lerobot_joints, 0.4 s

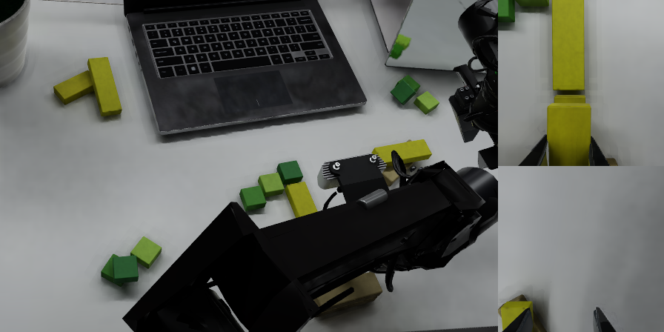R joints 12 126 117 -78 15 87, 440 -259 88, 6 -25 -97, -97 -24 1, 42. L joints -58 128 109 -61 -25 -70, 308 -60 55, 39 9 -91, 24 -97 1, 27. Camera -8 200 708, 54 -19 -82, -7 -98 19
{"right_j1.pos": 12.1, "right_j2.pos": 126.1, "right_j3.pos": 116.6, "right_j4.pos": -77.5, "right_j5.pos": 15.1, "right_j6.pos": 87.2, "right_grip.pos": 47, "left_j1.pos": -58.2, "left_j2.pos": 128.4, "left_j3.pos": 108.6, "left_j4.pos": -60.5, "left_j5.pos": -25.5, "left_j6.pos": -69.8, "left_grip.pos": 30}

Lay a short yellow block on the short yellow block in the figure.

{"right_j1.pos": 12.1, "right_j2.pos": 126.1, "right_j3.pos": 116.6, "right_j4.pos": -77.5, "right_j5.pos": 15.1, "right_j6.pos": 87.2, "right_grip.pos": 48, "left_j1.pos": -58.1, "left_j2.pos": 128.1, "left_j3.pos": 108.3, "left_j4.pos": -60.6, "left_j5.pos": -26.6, "left_j6.pos": -70.2, "left_grip.pos": 17}
